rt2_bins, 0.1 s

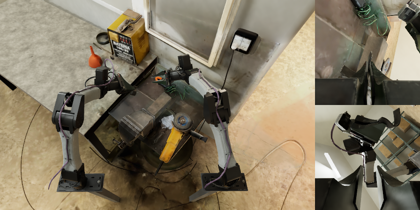R 505 -7 252, 9 94 -34, -72 -18 -67, 23. L 497 120 179, 48 -77 -43, -9 -52 85, 3. Camera -148 -18 1065, 51 -1 -86, 0 -100 0

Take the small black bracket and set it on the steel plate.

0 128 128 128 128 128 128 187 126 129 117 147 131 129 255
